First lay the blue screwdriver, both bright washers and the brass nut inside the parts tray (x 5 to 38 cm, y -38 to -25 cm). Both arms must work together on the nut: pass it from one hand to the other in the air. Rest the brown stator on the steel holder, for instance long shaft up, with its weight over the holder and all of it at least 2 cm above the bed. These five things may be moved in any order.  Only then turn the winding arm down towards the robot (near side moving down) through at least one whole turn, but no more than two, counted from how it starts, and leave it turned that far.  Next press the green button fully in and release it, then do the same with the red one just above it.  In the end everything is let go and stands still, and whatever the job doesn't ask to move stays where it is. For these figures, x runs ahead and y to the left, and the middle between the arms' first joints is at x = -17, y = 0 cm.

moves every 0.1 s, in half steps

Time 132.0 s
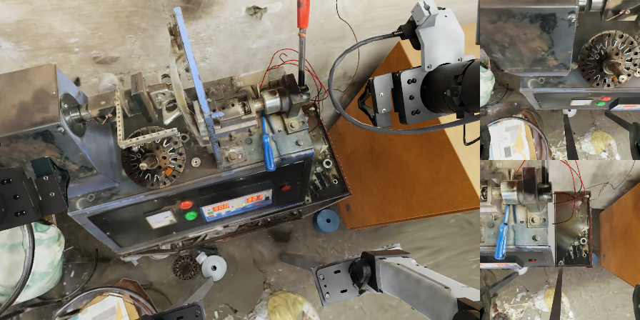C573 R557601307486589543597502526098 L424603273487588546596501527098

R480528506504506501494
R461556510508512500494
R441582506510514500489
R437580509514516501492
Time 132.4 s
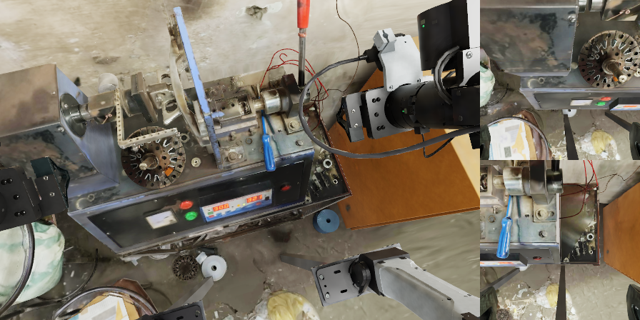C573 R550614305487591540597502526088 L424603273487588546596501527098

R437576515518518504488
R437576519520520504492
R437578519520520504487
R435578519519520506491
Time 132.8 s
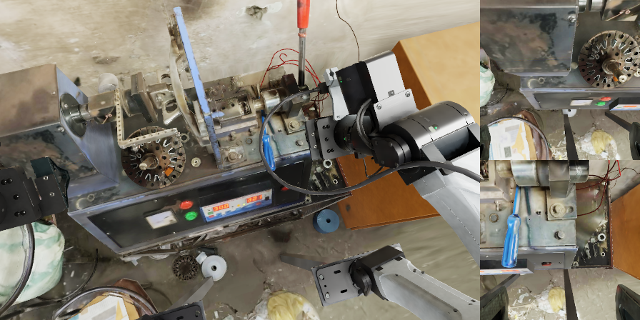C573 R540629303490591541597500524074 L424603273487588546596501527098

R434576521519522506487
R434576523519522506491
R430582520517520506486
R429588516515520505490
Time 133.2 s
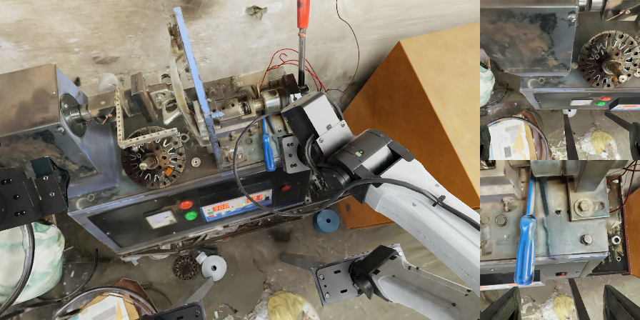C573 R528647302492589544598499519055 L424603273487588546596501527098

R432584514513518505491
R434578515513518505500
R453566519511514504500
R471560521510510502500
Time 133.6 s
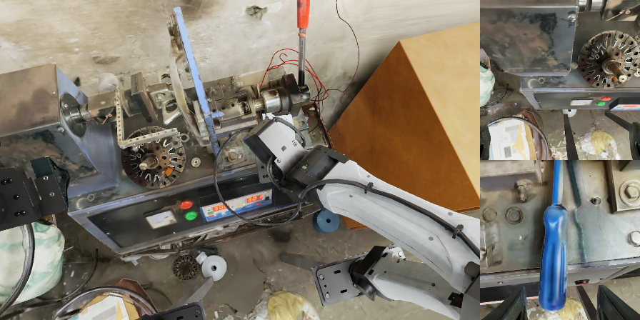C573 R519662301494589545599498516049 L424603273487588546596501527098

R488532520508508502500
R495512515508506502500
R498498512508506502500
R501498506506504499500
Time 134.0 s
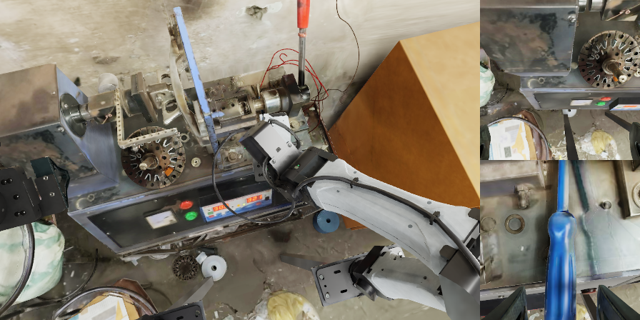C573 R517665303494588547599500514049 L424603273487588546596501527098

R504500503505504497500
R506500501
R504502501
R504502501
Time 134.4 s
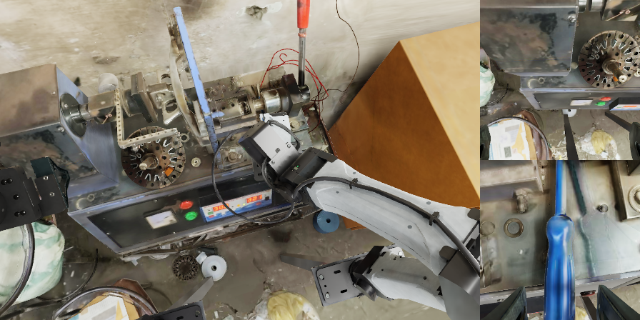C573 R517665304495587549599499513049 L424603273487588546596501527098

hold
hold
R500504498
hold
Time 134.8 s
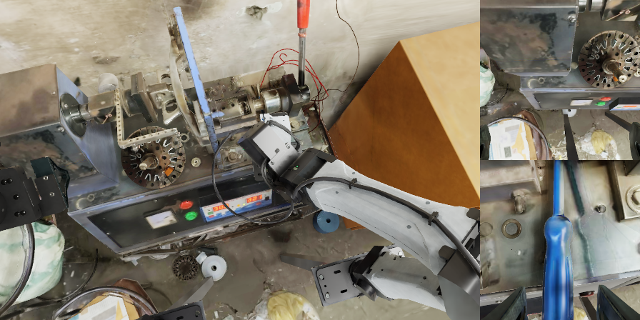C573 R517665304496587549599498512049 L424603273487588546596501527098

hold
hold
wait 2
R496516507500498502495
R493530515498498502495
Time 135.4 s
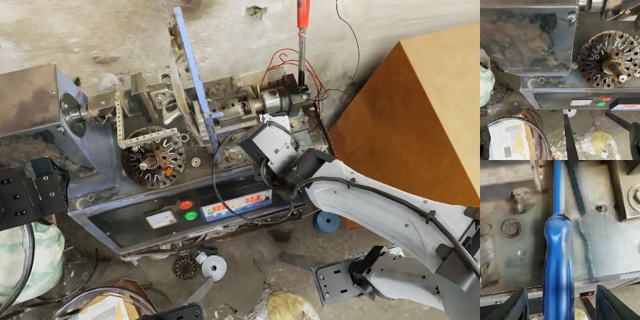C573 R517666304496587549599498512046 L424603273487588546596501527098

R494540519
R492536521
R491528523
R491522523501496506500
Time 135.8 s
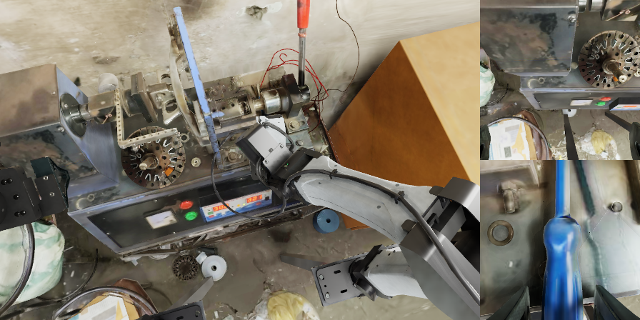C573 R516672306497588548599497512045 L424603273487588546596501527098

R492514517501496504500
R498510508
R502510500496496501460
R505510497494496501460
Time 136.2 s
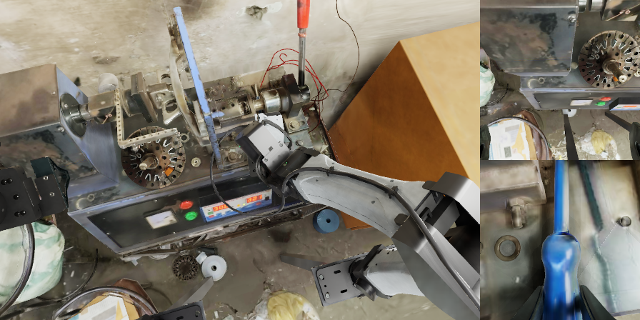C573 R515673308495586550599499512024 L424603273487588546596501527098

R505510497494498499477
R505510497494498499476
R505510495494498499476
R505510495494498499490
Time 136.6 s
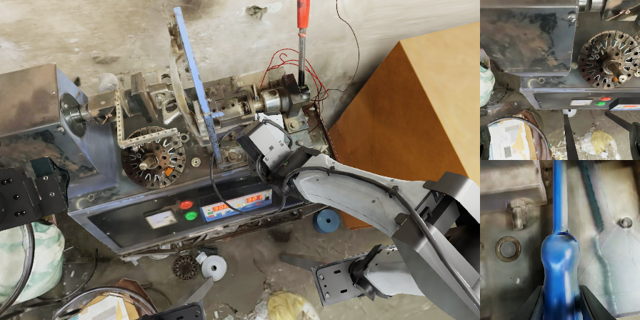C573 R515673308494586550599499513025 L424603273487588546596501527098

R505510495
R505510495
R505510495
R505510495
R505510495
R505510495
R505510495
R502492502500500502490
R496474511504500503490
R496476509
R496476509
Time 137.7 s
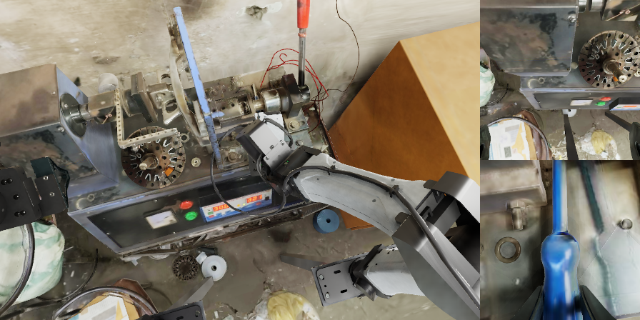C573 R515673308494587550599499514024 L424603273487588546596501527098

R494476509
R494476509
R502482490502502502490
R508488471498504500490
R512488443
R514490421502506502490
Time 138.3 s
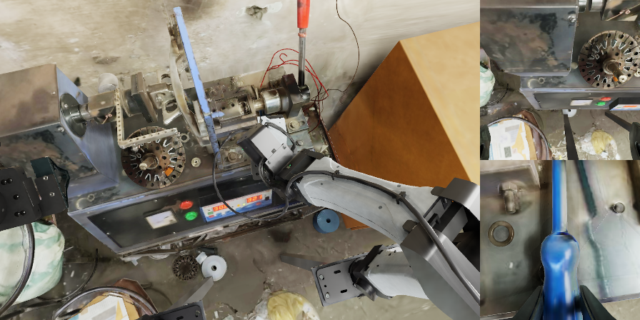C573 R517672306495587548599499513024 L424603273487588546596501527098

R516490405502506502490
R518492404504508503490
R521490410505510503490
R522490413508512502490
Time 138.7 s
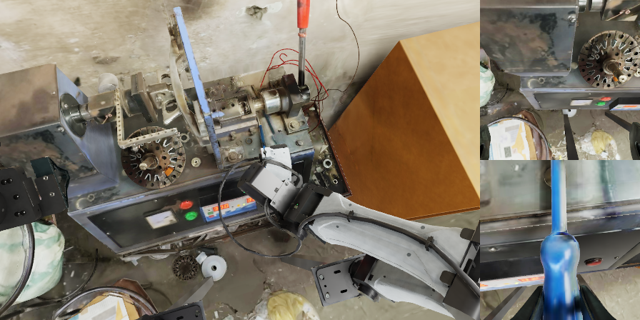C573 R519673287494588546599499515024 L424603273487588546596501527098

R544486436520524504490
R566484459530534504490
R597488496538546504490
R609490527544552503490
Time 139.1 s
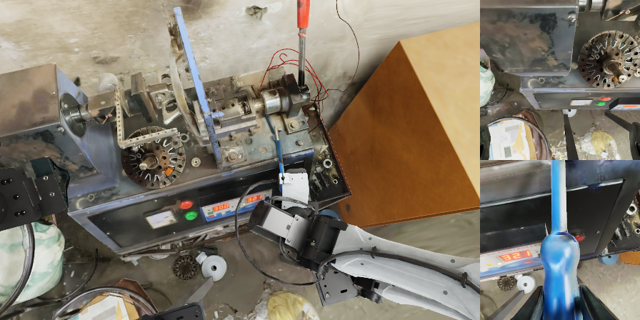C573 R528674278499584555600498505024 L424603273487588546596501527098

R605502555540550504490
R595512571536544505490
R576528587525532507490
R554538595517516506490
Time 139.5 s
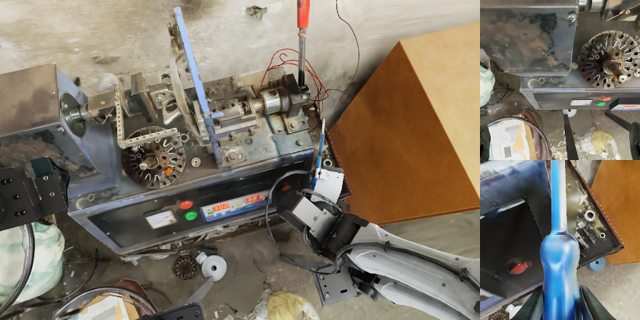C573 R548681285517579559598496479024 L424603273487588546596501527098

R534548599511498506490
R516552599510482512490
R506550597510470519490
R502546598514464521490
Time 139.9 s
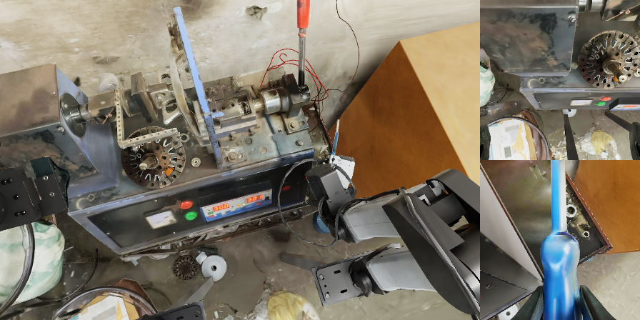C573 R559696292519584550597493476024 L424603273487588546596501527098

R499546600518458522490
R501550600518454522490
R504556607520450523490
R508560608520448523490
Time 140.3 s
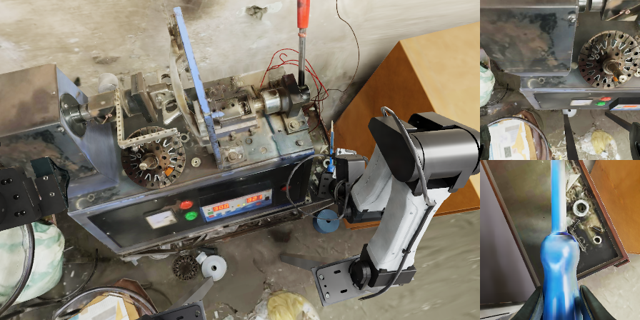C573 R565709299506589546599501485024 L424603273487588546596501527098

R506572599519448518490
R501582584516448513490
R487590573513452507490
R478592565512458501490
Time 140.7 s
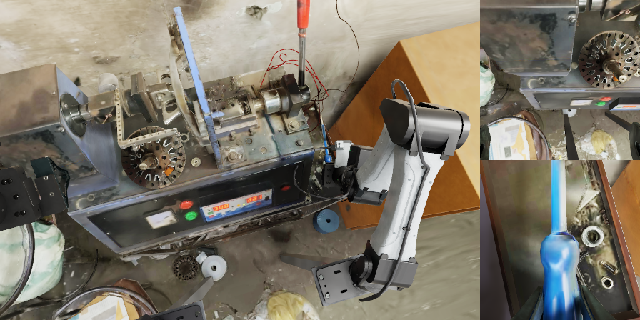C573 R569726311491587548600508503024 L424603273487588546596501527098

R461592557512464492490
R452592551511470488490
R444582541509476488490
R450570534509482486490
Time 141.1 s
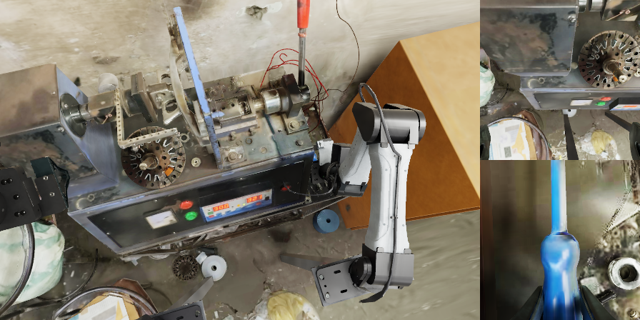C573 R562745319486587548598504521024 L424603273487588546596501527098

R468552528508490489490
R480542526508496491490
R489528522509500496490
R492520517507500497490
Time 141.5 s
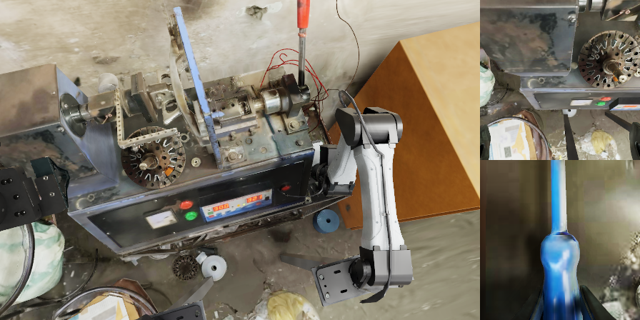C573 R560752321488587548597500524024 L424603273487588546596501527098

R494514511506500499490
R494510511506500501490
R492506511506500501519
R492502509506500501519
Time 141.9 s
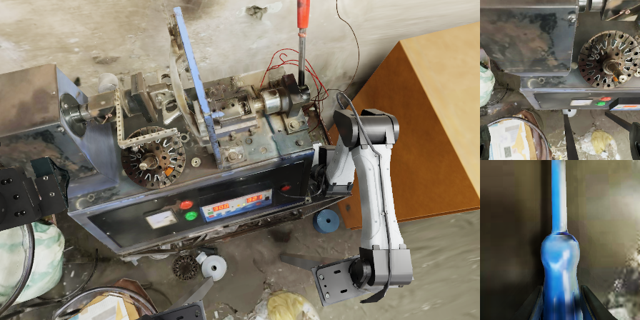C573 R560755321489587548597499524025 L424603273487588546596501527098

R492498509506500501516
R492498507
R493498505
R493498505
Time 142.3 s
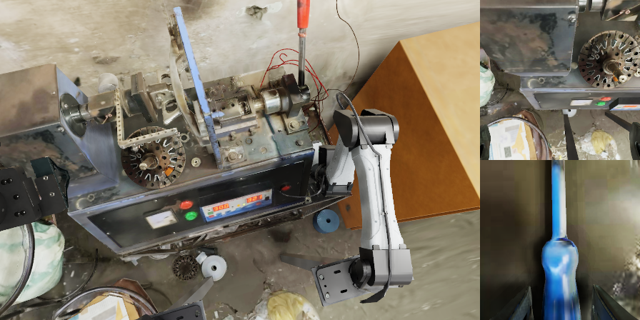C573 R560755322489587549597499524042 L424603273487588546596501527098

R493498505
R495500503
hold
hold
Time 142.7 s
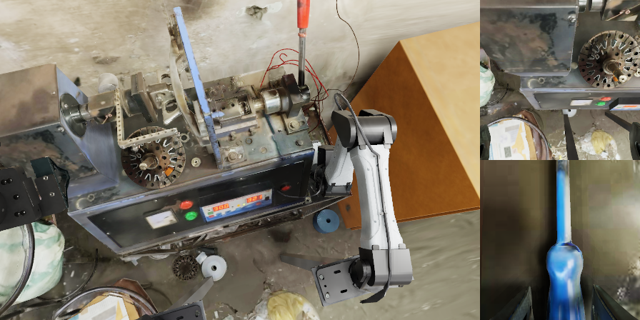C573 R559755323488586550597499524042 L424603273487588546596501527098

hold
hold
R505450505505494505500
R510400512510488510500
R519366498510482519500
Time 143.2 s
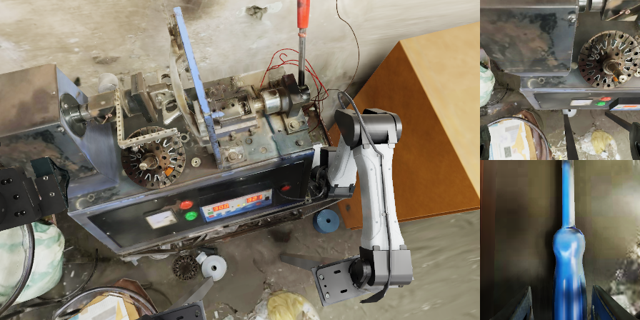C573 R559749319485586548597502526042 L424603273487588546596501527098

R527350499513480525500
R521360478508478528500
R509376447500476529500
R487386428494474527500
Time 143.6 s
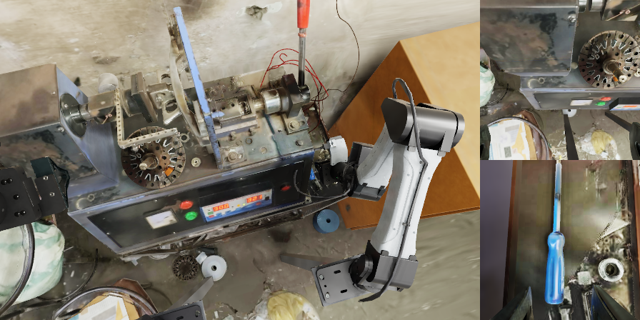C573 R566728316474582551595512529042 L424603273487588546596501527098

R475388425492476527500
R459388432494482521500
R450390436492486519500
R439396438493490513500
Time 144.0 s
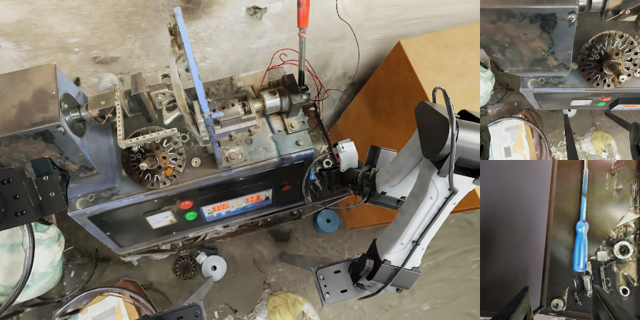C573 R562710306466581547592519534042 L424603273487588546596501527098

R429400440494494511500
R420408444494498509500
R424416451495504505500
R425424458498508500500
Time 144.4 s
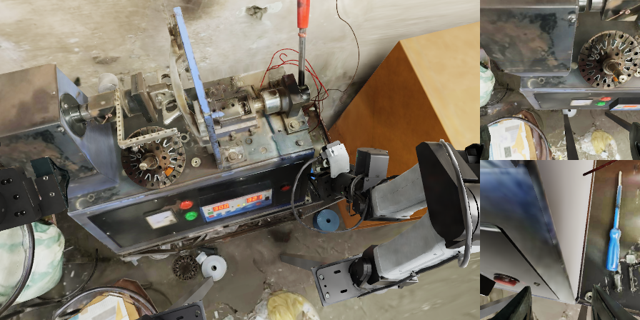C573 R548693299460579548589520541042 L424603273487588546596501527098

R427430460498512498500
R425438466503516496500
R428444473505520495500
R427450477508522493505
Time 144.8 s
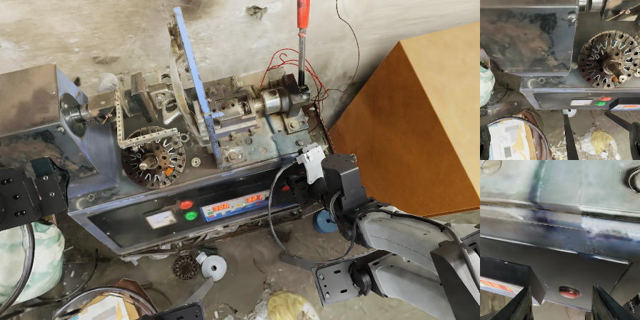C573 R531681294459575552587517546042 L424603273487588546596501527098

R430450483513524495505
R423440498521526496500
R414430509529526498500
R406424511533526501500
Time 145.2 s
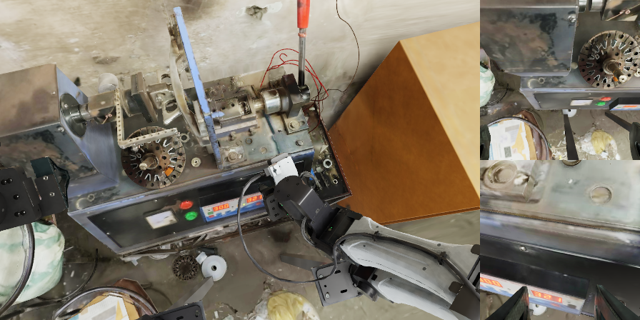C573 R513673289460571558587510547046 L424603273487588546596501527098

R406426509535526501500
R409430507537526500500
R407430505541526500500
R405428505543524501500
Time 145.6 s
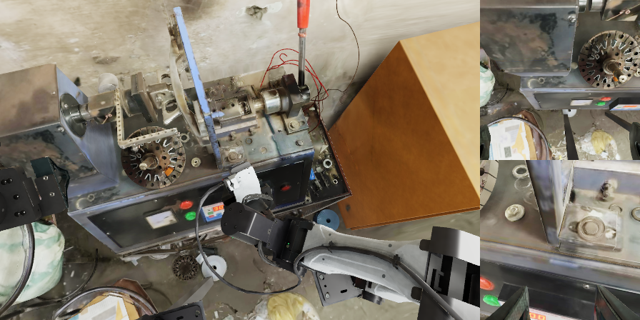C573 R496666286462562569589504546046 L424603273487588546596501527098

R406426501544524503500
R404424500544522503500
R403424496545520501500
R405426494543520501500
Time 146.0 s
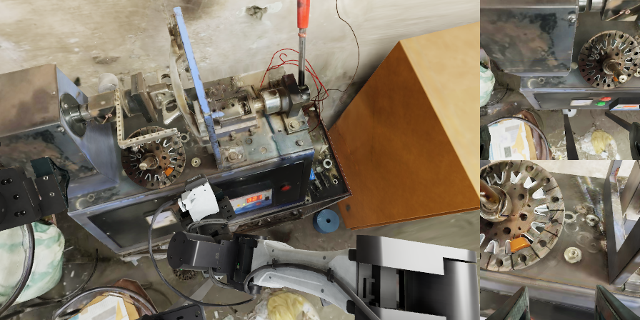C573 R473657283464545582591496542046 L424603273487588546596501527098

R409430493543518501500
R418438501539516500500
R423444506535514499500
R440458524527512499500
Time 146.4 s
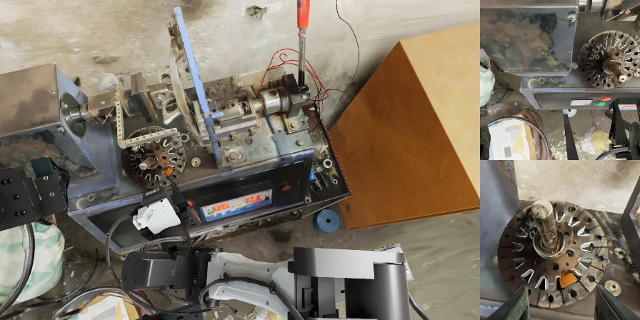C573 R457652281467531589592491537046 L424603273487588546596501527098

R454468535518510500500
R479474532512508501500
R491478523508506500500
R502476521508506502500
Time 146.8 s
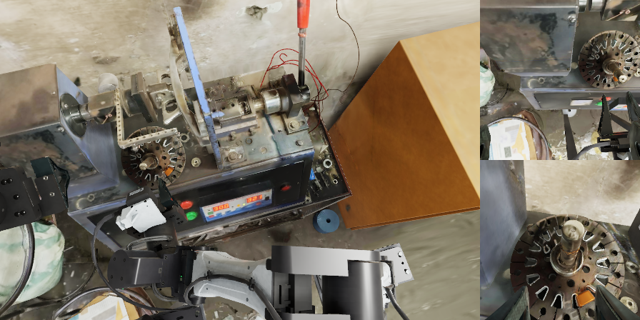C573 R452651282467527590592489537046 L424603273487588546596501527098

R503478517506506501500
R503480515506506501500
R505482515506506501500
R503482515504506501500
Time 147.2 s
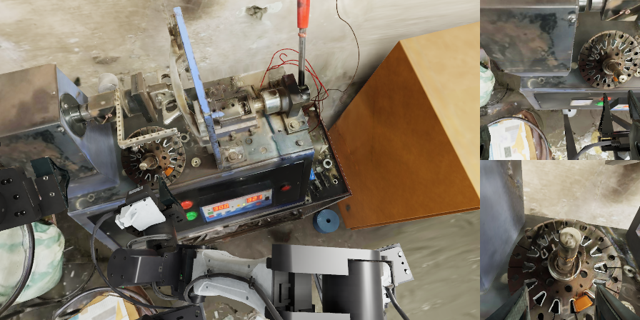C573 R452650283468525591593488536046 L424603273487588546596501527098

R502486511
R501490504
hold
hold
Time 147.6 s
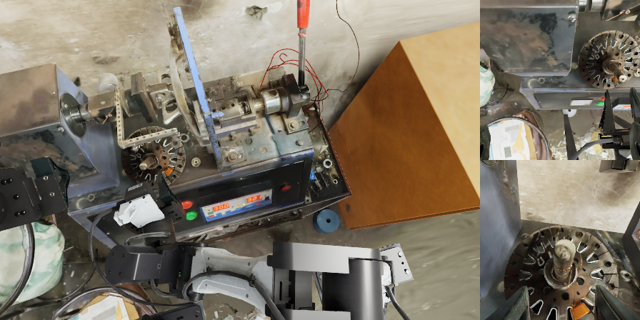C573 R452648285469524592593489534046 L424603273487588546596501527098

hold
R490500516
R478502534500498498500
R474506548500498498496
R471516549
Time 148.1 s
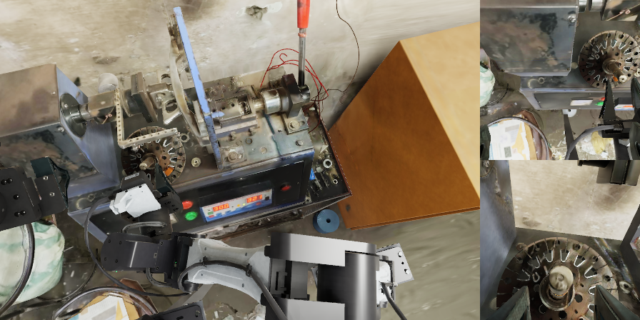C573 R451647290472523593594488531044 L424603273487588546596501527098

R475524540498494498500
R475522532498492500500
R478516518498492502500
R480510506497492504500
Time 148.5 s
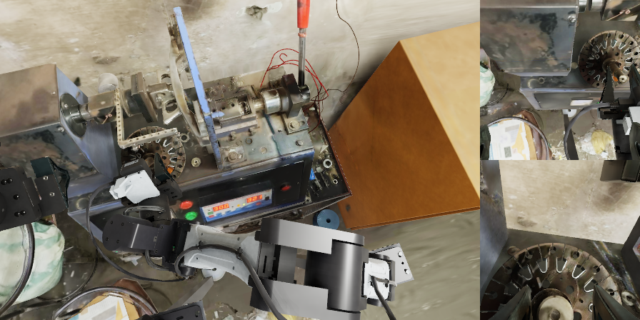C573 R450649296473523593594486531043 L424603273487588546596501527098

R482508498497492504500
R482508496497492504500
R482508496497492504500
R484508497497494504500
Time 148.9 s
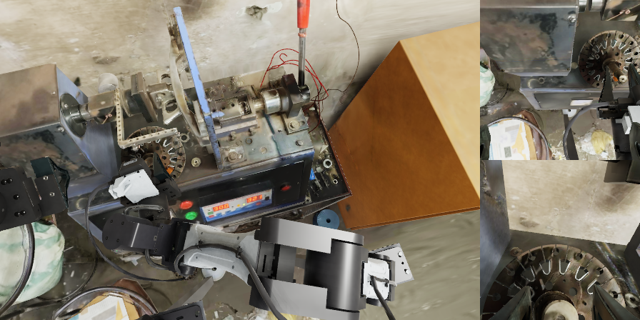C573 R449649296472523593594487532043 L424603273487588546596501527098

R486508497498494502460
R493506496498496502460
R496504497500498502480
R496504497500498502485
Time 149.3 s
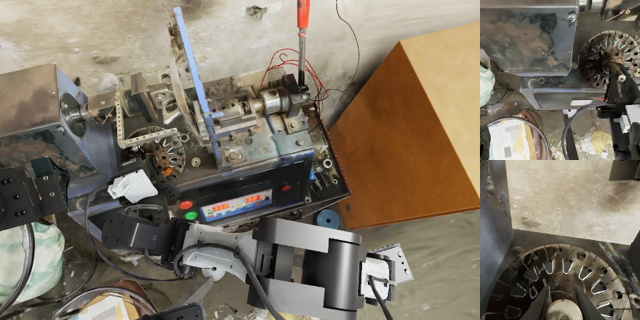C573 R448650296471523593594487533016 L424603273487588546596501527098

R496504497500498502485
R496504497500498502485
R496504497
R498504498
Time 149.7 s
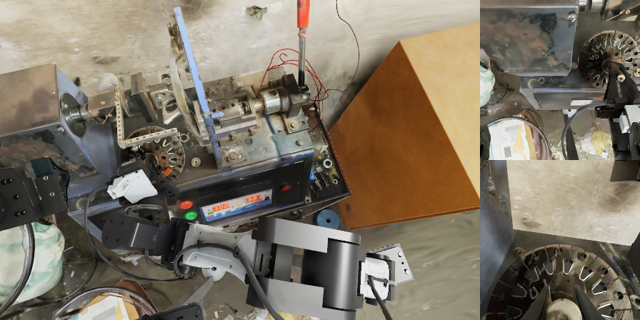C573 R448650296471523593594487533016 L424603273487588546596501527098

hold
hold
hold
hold
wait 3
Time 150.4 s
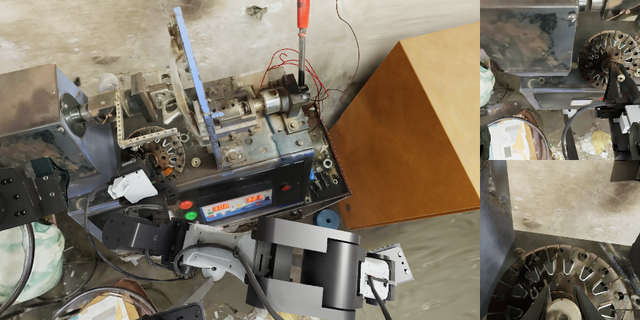C573 R448650296471523593594487533016 L424603273487588546596501527098

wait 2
R498464500502502509490
R496424499504504519490
R498398498507506526490
R500372498508508532490
R502370500507510534490
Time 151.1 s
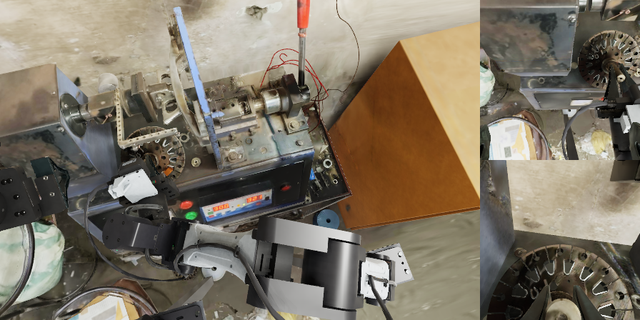C573 R448650296470523593594488533016 L424603273487588546596501527098

R500370500509508535490
R500370500511510535490
R500370502511510533490
R500370502511510533490
R500370502511510533490
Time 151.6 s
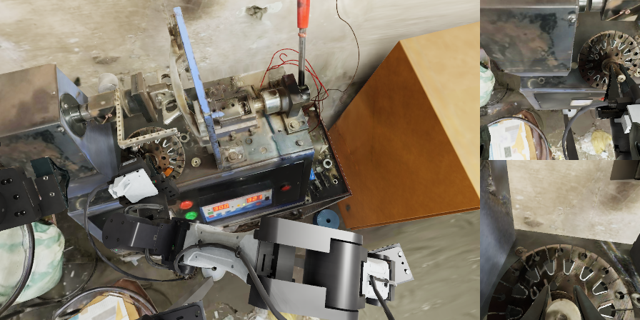C573 R448650296470524592594489533016 L424603273487588546596501527098

R500370502511510533490
R500372502511510533490
R500374502511510533490
R501376504511512535490
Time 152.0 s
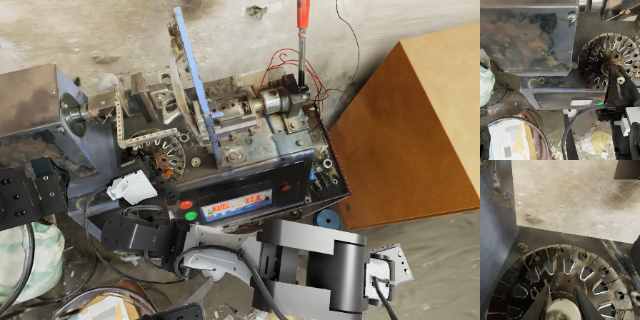C573 R448649295469526592593486535016 L424603273487588546596501527098

R500394508510510531490
R501412513509510526490
R505448513507508516490
R510484510503506505490
